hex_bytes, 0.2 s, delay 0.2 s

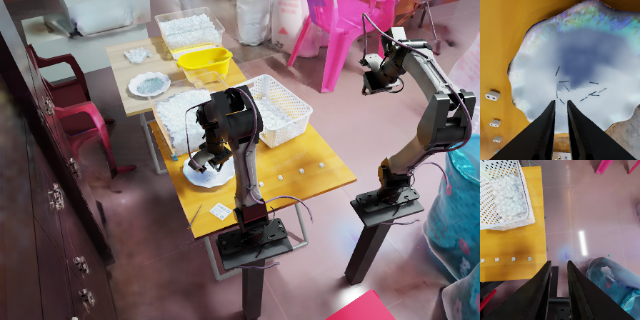R 419 732 1015, -17 87 45, 94 1 34, 23. L -87 955 882, 0 100 1, -68 -1 73, 16. Camera 991, 0 72 69, 100 1 0

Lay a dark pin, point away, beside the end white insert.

800800800800800800BDE7FF7FD802806805805D50
